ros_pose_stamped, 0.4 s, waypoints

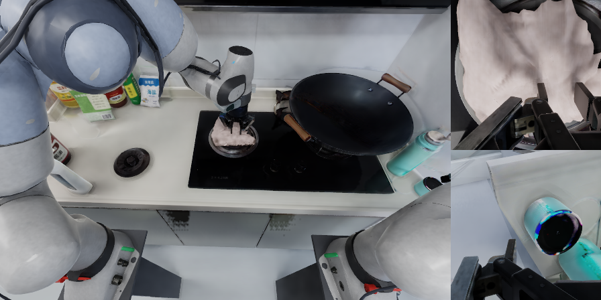R 224 -715 80, 21 27 -94, 11 95 30, 88. L 472 -24 41, 1 1 -100, -12 -99 -1, 34. Camera -102 -3 687, 59 3 -81, 3 -100 -1
right_pose: {position: {x: 0.2239, y: -0.7153, z: 0.0795}, orientation: {x: 0.072, y: 0.982, z: 0.146, w: 0.098}}
right_gripper: {position: 0.0875}
left_pose: {position: {x: 0.4716, y: -0.0235, z: 0.0405}, orientation: {x: -0.998, y: 0.059, z: -0.004, w: 0.004}}
left_gripper: {position: 0.0336}

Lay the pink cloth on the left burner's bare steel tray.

right_gripper: {position: 0.0880}
left_pose: {position: {x: 0.4683, y: -0.0262, z: 0.0445}, orientation: {x: -0.997, y: 0.072, z: 0.003, w: 0.001}}
left_gripper: {position: 0.0880}
